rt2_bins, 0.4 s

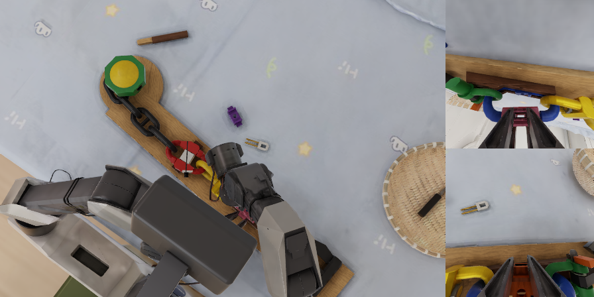R 294 -51 73, 21 -25 -95, -11 -97 23, 20. L 226 -43 74, 76 -25 -60, 13 96 -24, 19. Camera 167 -38 1190, 15 11 -98, 58 -82 0

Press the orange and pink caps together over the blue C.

0 123 129 128 128 128 128 255 128 128 128 128 128 128 255
